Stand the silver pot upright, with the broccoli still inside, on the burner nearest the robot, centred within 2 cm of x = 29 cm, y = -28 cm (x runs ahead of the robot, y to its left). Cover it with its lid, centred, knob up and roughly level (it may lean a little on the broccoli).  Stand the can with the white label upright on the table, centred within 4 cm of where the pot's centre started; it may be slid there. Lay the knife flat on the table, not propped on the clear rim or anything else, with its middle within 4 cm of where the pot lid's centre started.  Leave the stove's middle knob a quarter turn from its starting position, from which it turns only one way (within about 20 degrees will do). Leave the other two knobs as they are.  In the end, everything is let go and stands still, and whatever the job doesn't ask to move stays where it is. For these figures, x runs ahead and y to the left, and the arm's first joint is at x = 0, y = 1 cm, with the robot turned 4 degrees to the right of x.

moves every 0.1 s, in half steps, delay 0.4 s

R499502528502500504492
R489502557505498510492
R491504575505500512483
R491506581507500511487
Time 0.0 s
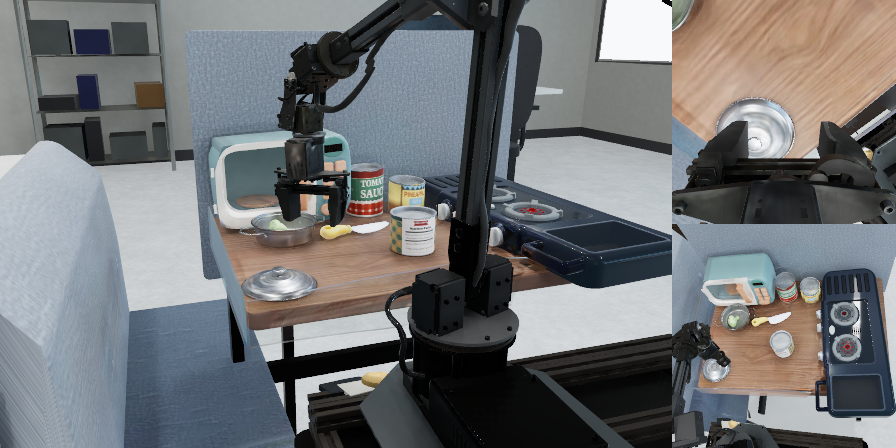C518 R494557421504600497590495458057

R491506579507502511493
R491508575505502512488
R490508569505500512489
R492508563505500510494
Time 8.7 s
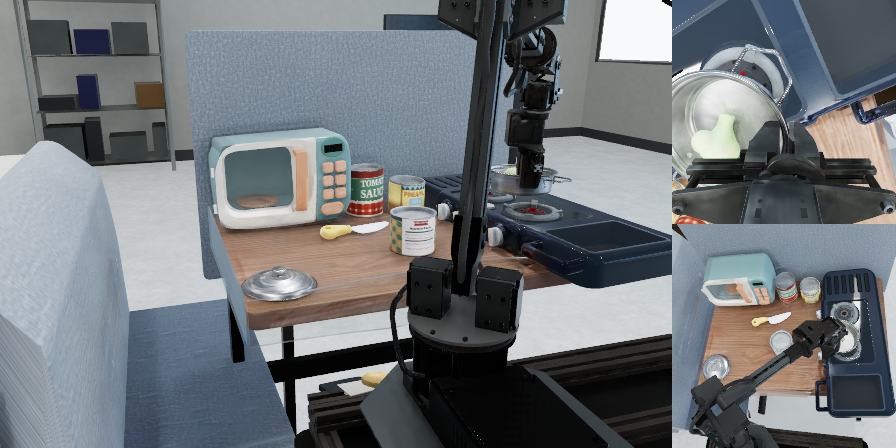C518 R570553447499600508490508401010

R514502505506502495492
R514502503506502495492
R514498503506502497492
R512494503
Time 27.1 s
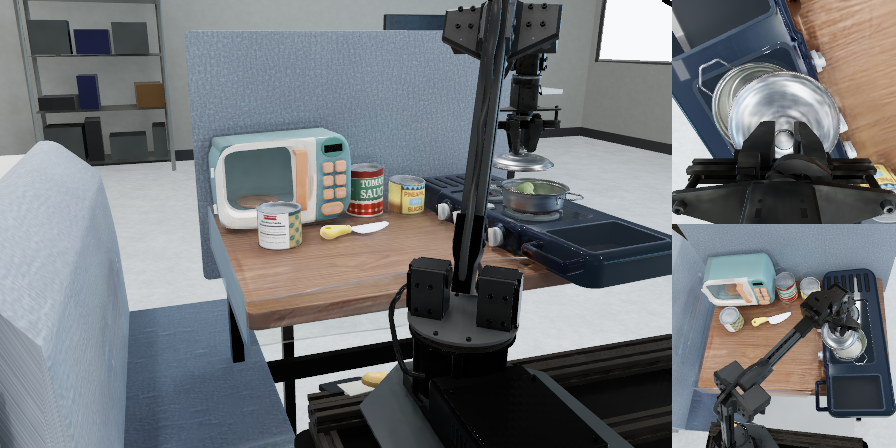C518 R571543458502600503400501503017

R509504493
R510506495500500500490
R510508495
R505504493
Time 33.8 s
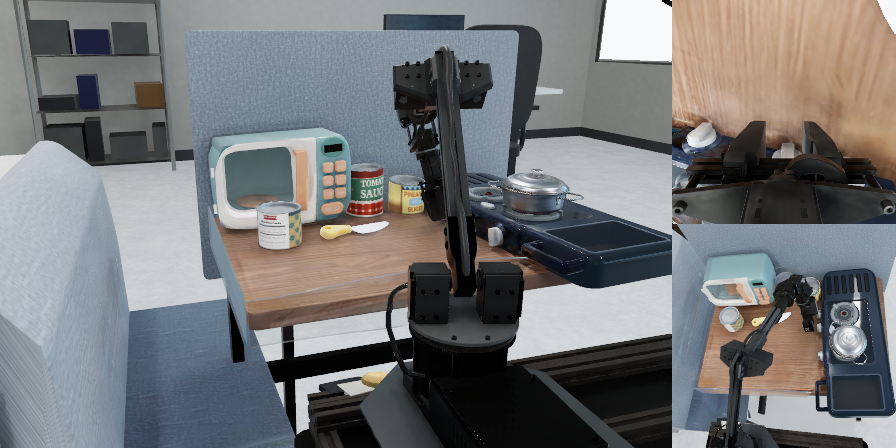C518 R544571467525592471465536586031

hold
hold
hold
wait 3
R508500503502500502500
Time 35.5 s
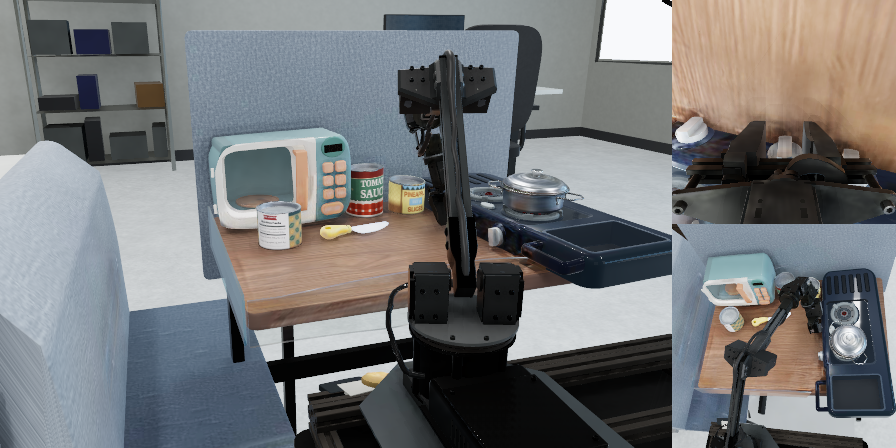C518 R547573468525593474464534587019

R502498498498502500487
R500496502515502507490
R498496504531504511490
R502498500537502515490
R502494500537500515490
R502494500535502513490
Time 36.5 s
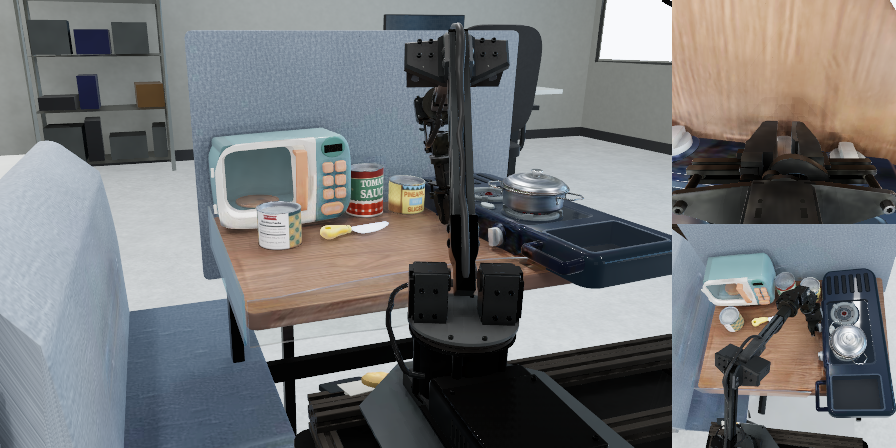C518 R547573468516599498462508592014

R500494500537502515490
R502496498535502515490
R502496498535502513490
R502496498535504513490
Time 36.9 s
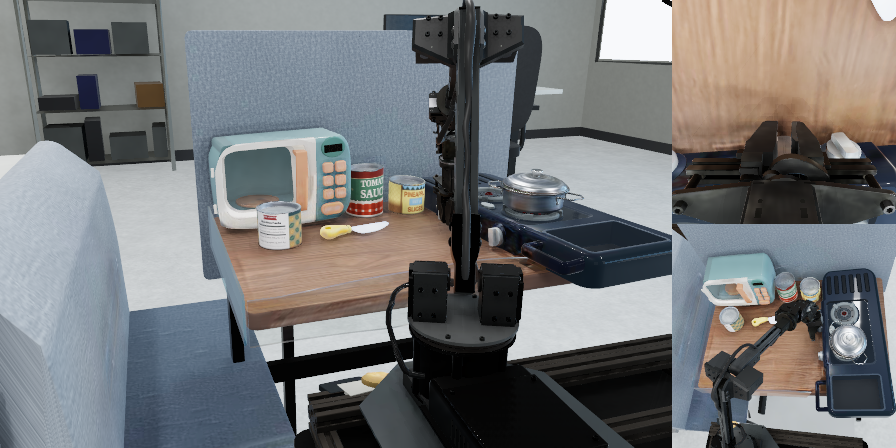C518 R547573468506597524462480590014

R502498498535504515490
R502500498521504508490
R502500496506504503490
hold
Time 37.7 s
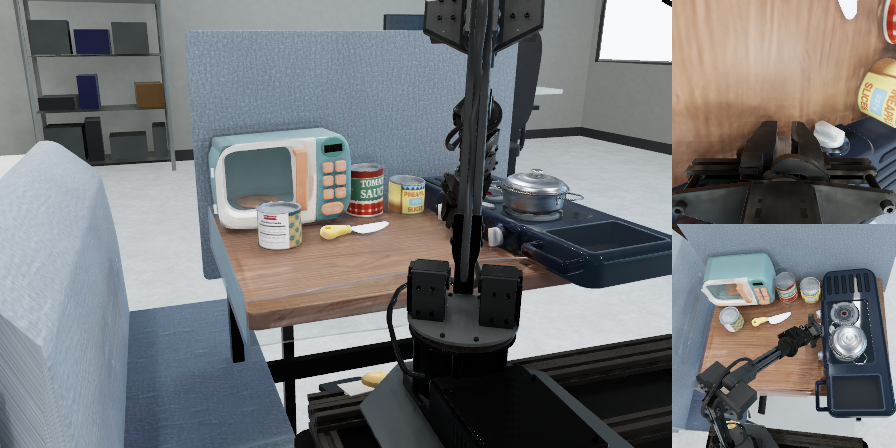C518 R546573469492583556467445577014

R500500500498500500529
R500500500500500500529
R500500500500500500522
R500498502500500500505
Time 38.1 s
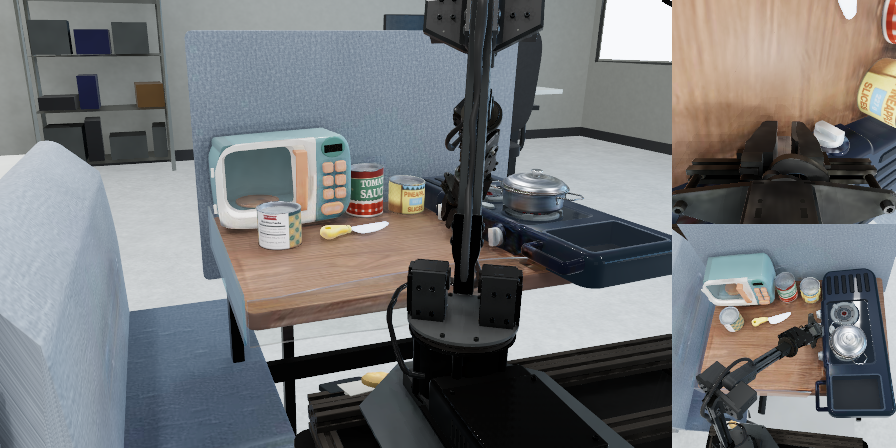C518 R546573469492583556467445577014

hold
hold
hold
R484496497492498497500
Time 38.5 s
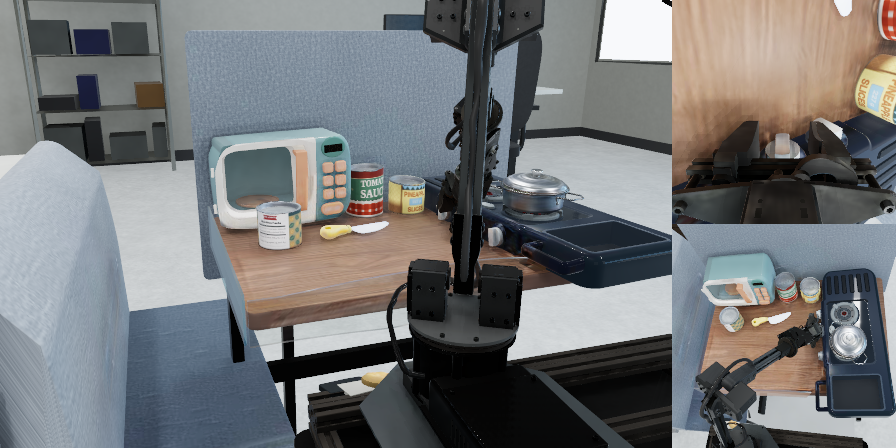C518 R547572469493582557469444577041

R471496493483496493500
R474496496490494495500
R476502498484494495500
R486506495473498492500
R490502499469498489500
R488504501467496489500
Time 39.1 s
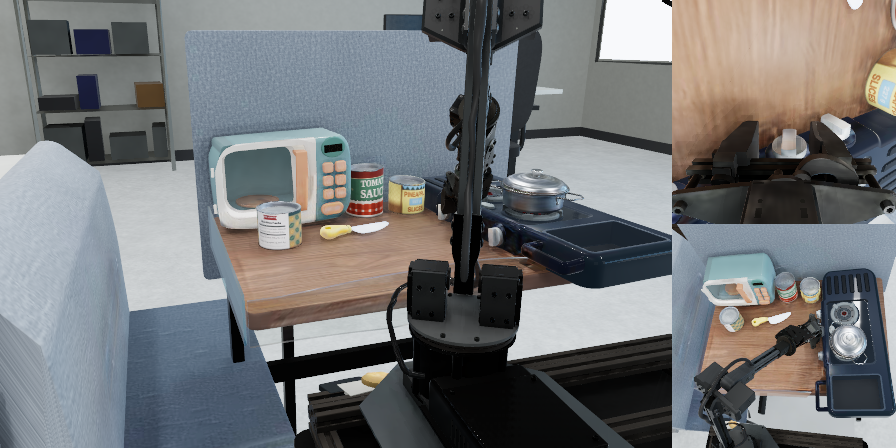C518 R546572468497586552468450581041

R488504503467496489500
R490502503469498489500
R492504501467498489500
R490506501467498489500
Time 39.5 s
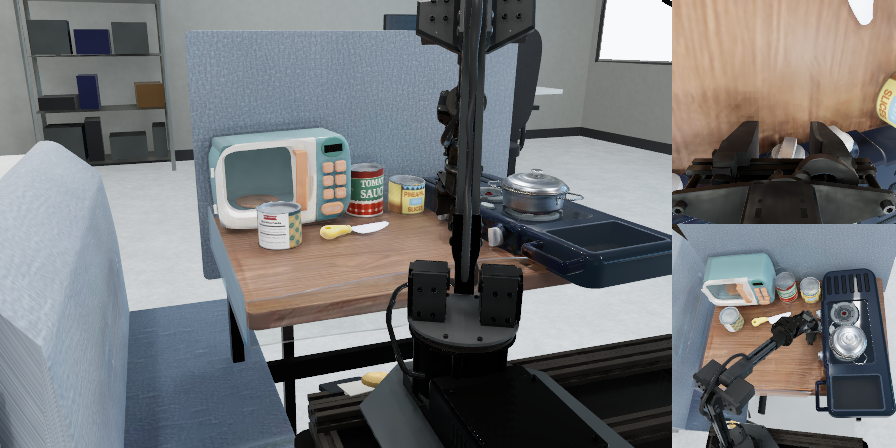C518 R545572467503594534465469589041

R494506503467500487500
R494506503467498487500
R496508502467498487500
R498508500465500487500
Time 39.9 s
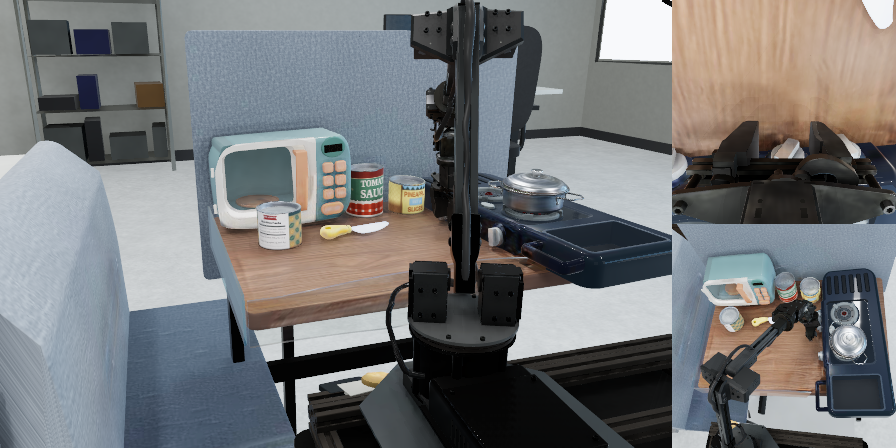C518 R545572467510599512464493593041

R502508502479500492500
R506508503494498499500
R510502503
R512498503
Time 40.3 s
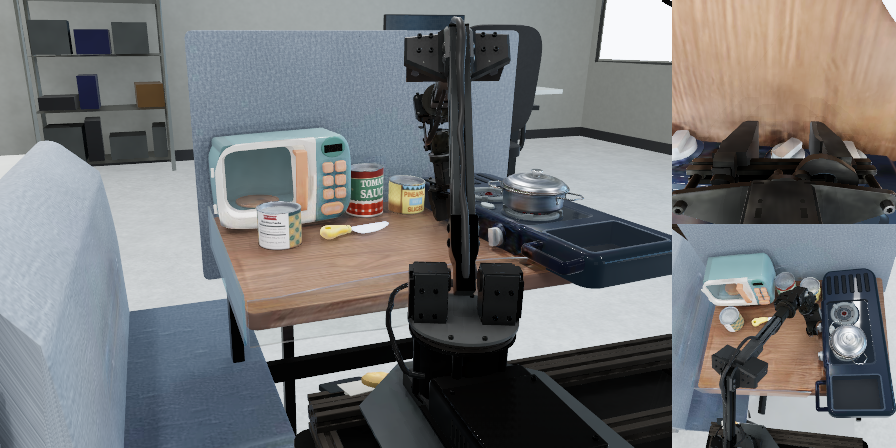C518 R546572467519597488464518592041

R508500501
R506500499498500500474
R502500500498500500474
R500500498498500500485
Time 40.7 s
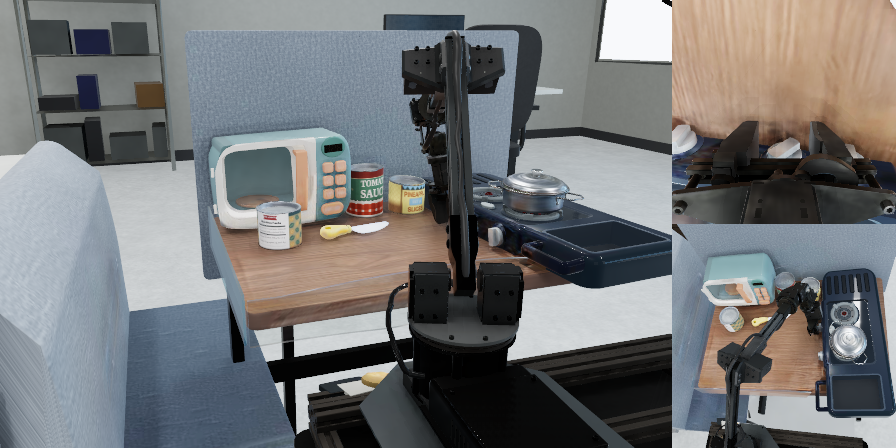C518 R547572468520597487464520591041

R500500498498500500489
R500500498498500500489
R500500498498500500489
R498500500512500505490
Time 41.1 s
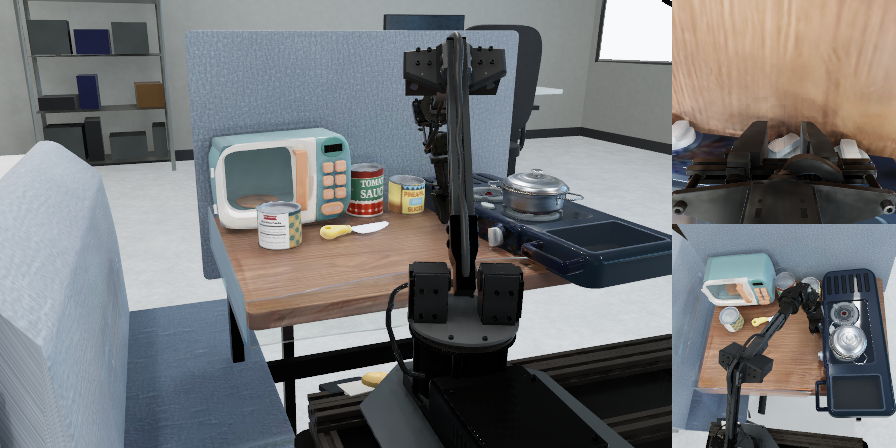C518 R548573468520597487464520591027

R496498502527500512490
R498500500533500513490
R500496498533500513490
R500496498533500513490
R498496498535500513490
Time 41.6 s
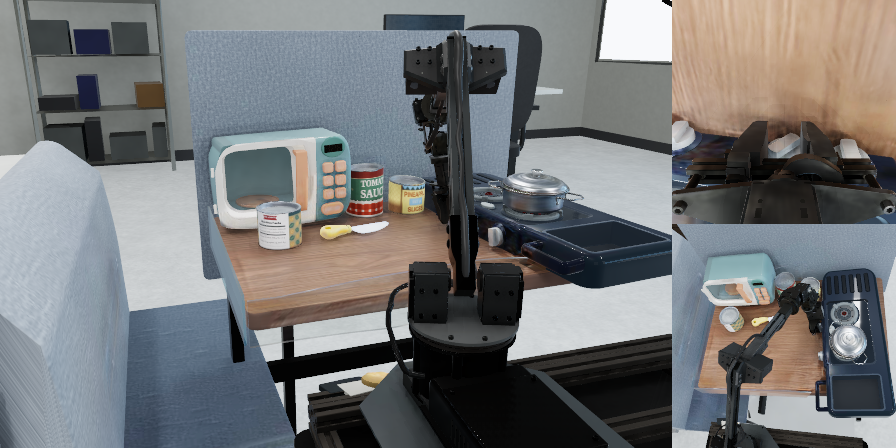C518 R548573468518598493464513592027

R500498498535500513490
R500498498533500513490
R498498498533500513490
R500498498533500513490
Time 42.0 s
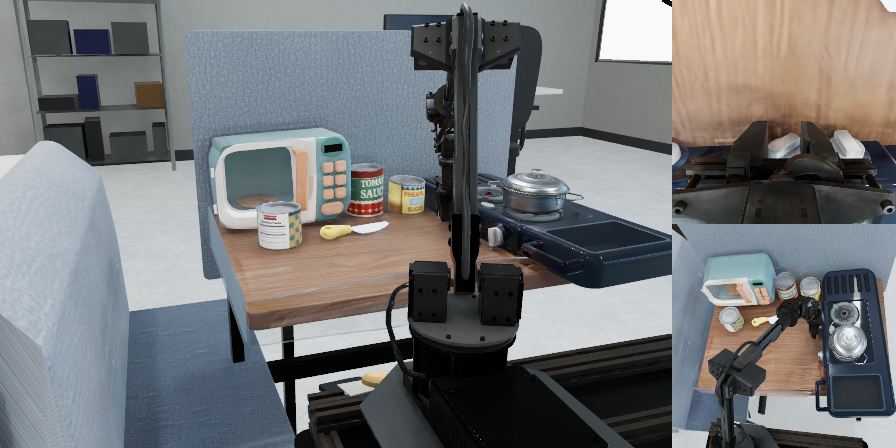C518 R547573469509598517464487592027

R500498498521500508490
R500498498506500501490
hold
hold
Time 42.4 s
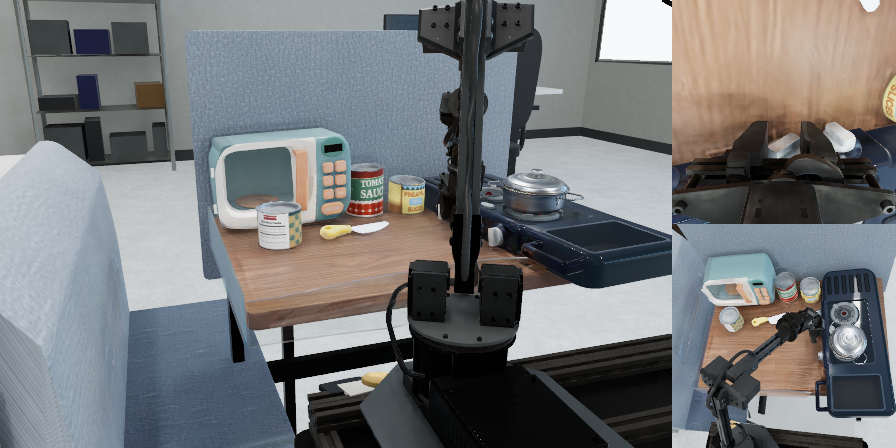C518 R547573469499592540466462586027

R498502498
R498502498
R498504496
R498502498
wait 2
R498502498500500500514
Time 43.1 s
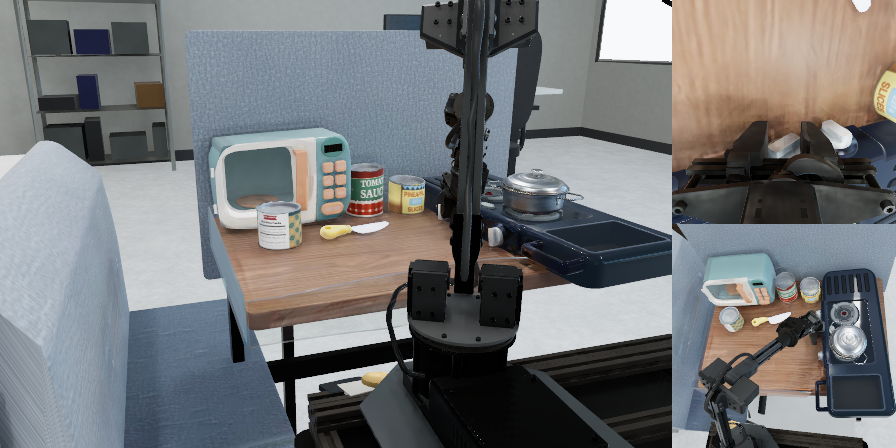C518 R547573469499590543466459585027

R500500498500500500513
R500500500500500500510
R500496504
hold
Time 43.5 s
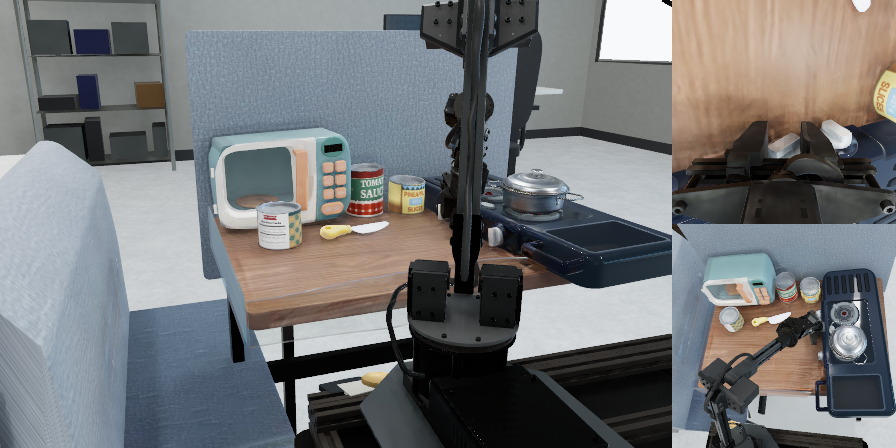C518 R547573469499590543466459585029

R502496504
R484488501504500498500
R464480497506498497500
R455476490496494498500
R449466489490488497500
R441466487480484496500
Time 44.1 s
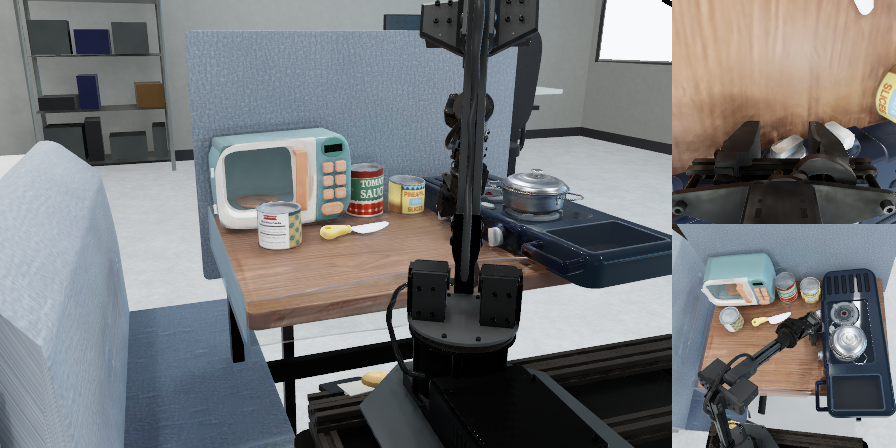C518 R547573468499591542466460585039

R433466492476482496500
R450476500486486497500
R448484501488488497500
R437486496482488496500
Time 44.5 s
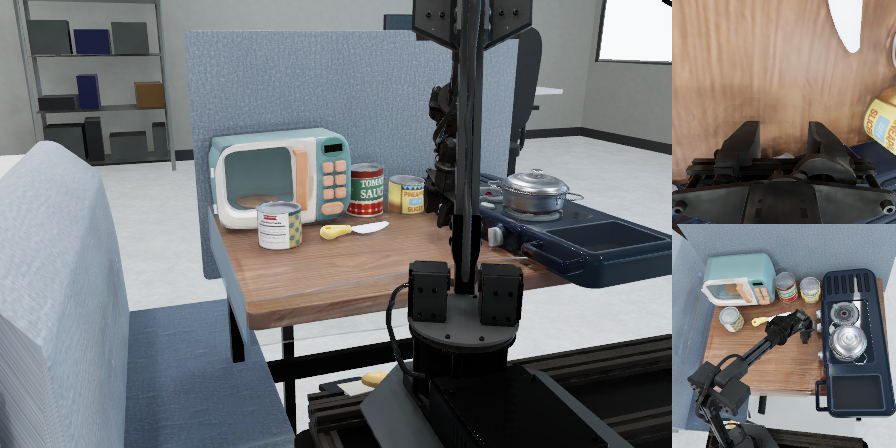C518 R539569465498594535461467586039

R440484499484488495500
R432486498482484496500
R429490496475484494500
R440492499482488496500
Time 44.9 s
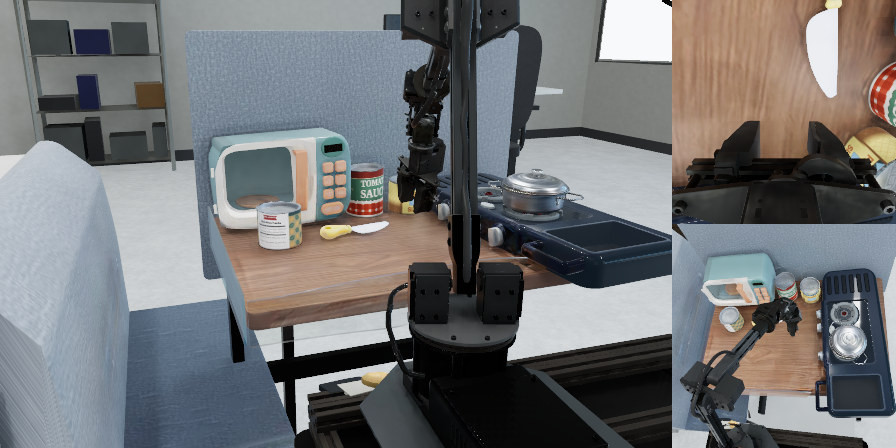C518 R528563465498597525453477585039

R444504499485488493500
R451510496483490493500
R453512496483490493500
R468510497490492495500
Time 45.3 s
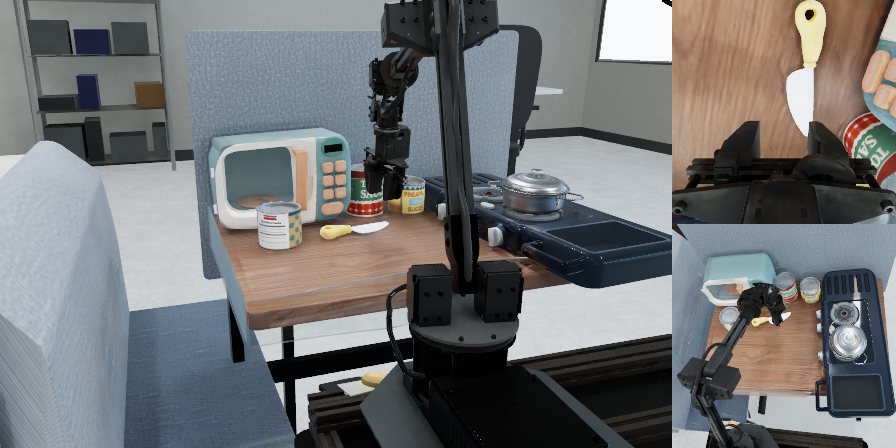C518 R515560465498599512443489582039

R480514498
R486518497
R486518499
R488516499
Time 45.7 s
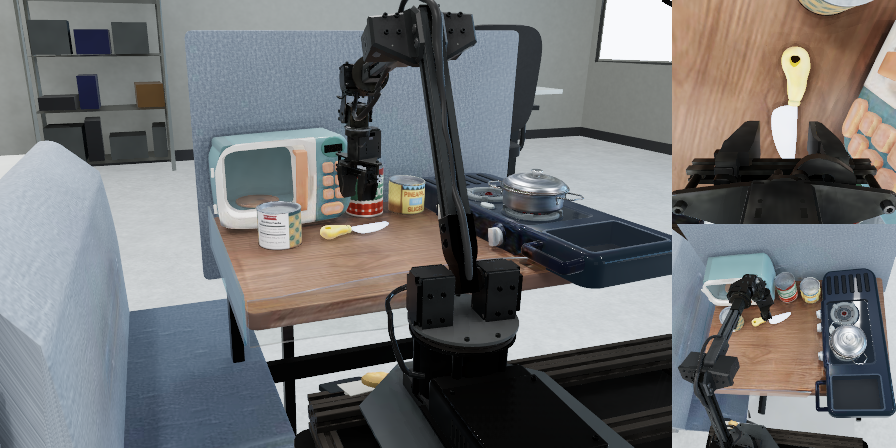C518 R507562465501600502438499578039

R488516497
R490516499
R490516501
R490514501
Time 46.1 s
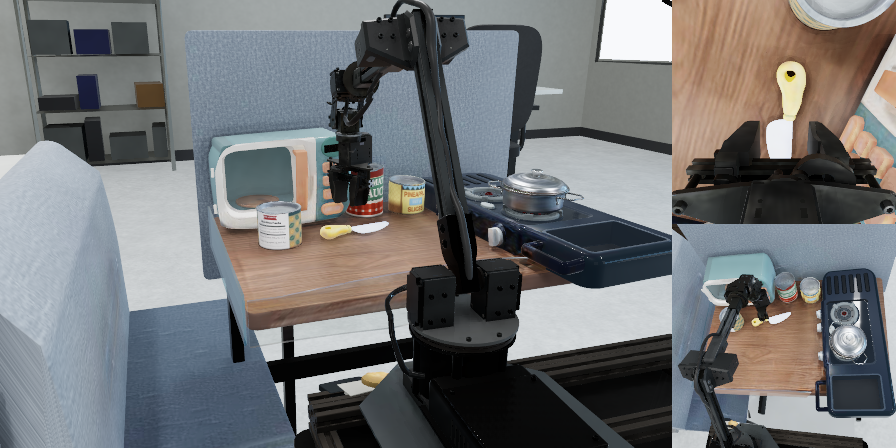C518 R505564464502600500438501578039

R494510501
R496506500
hold
hold
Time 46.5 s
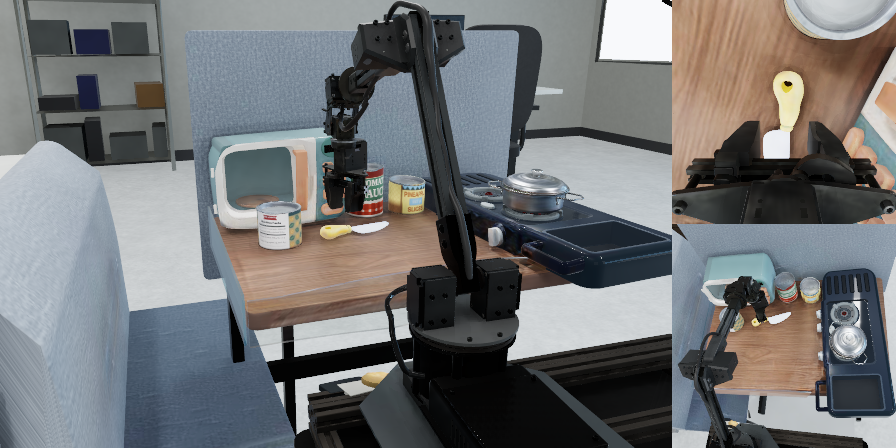C518 R504566464502600500438501578039

hold
hold
hold
hold
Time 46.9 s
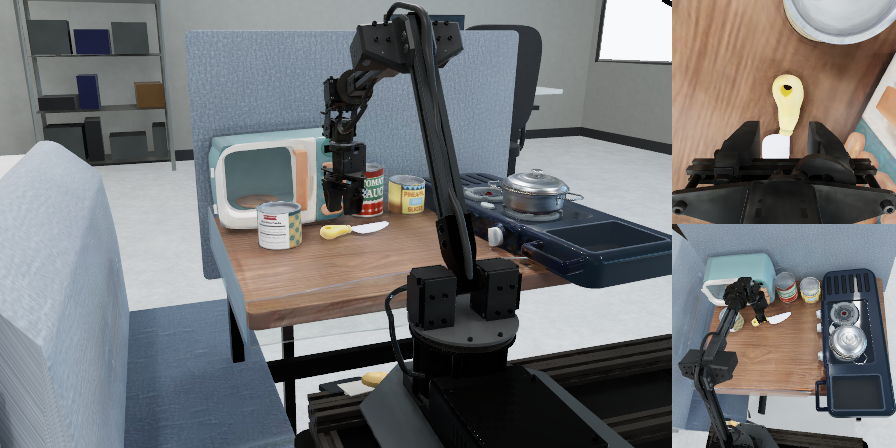C518 R504567463502600500437501578039

hold
hold
R498512500498502502500
R496520502
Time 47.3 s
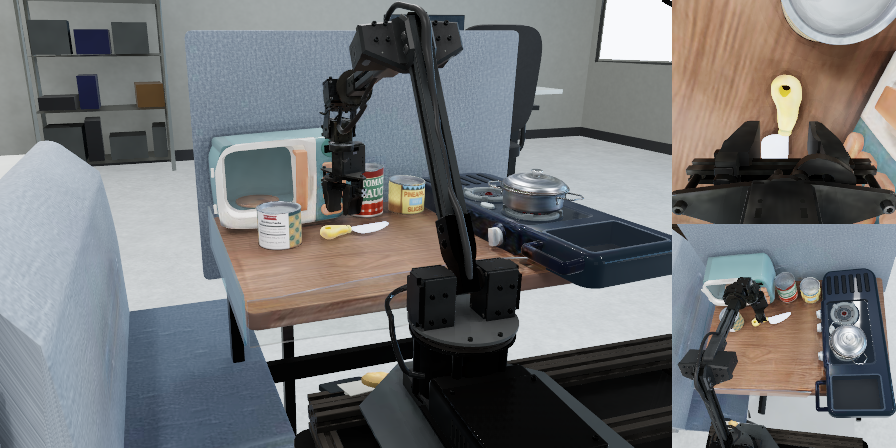C518 R503567464502600500438501578039

R498524500
R498518498
R498512498
R498514500
R498516500
R498516498
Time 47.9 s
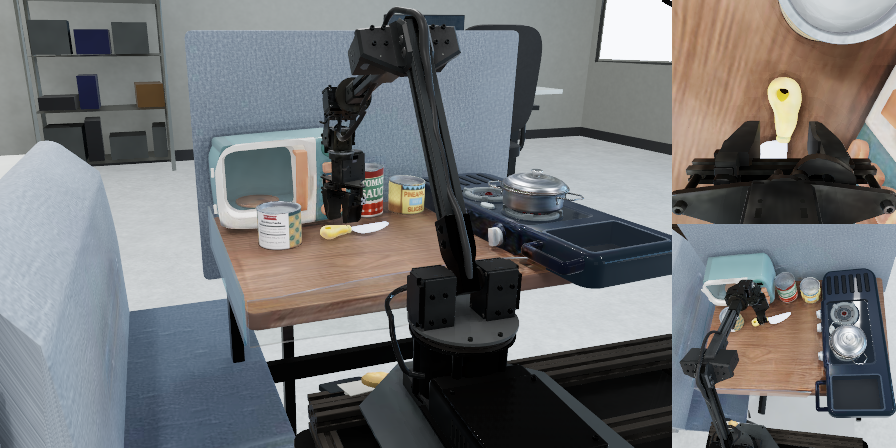C518 R503571464502600500438502579039

R498512498
R500506498500500502461
R500500500500500502461
R500500500500500502476
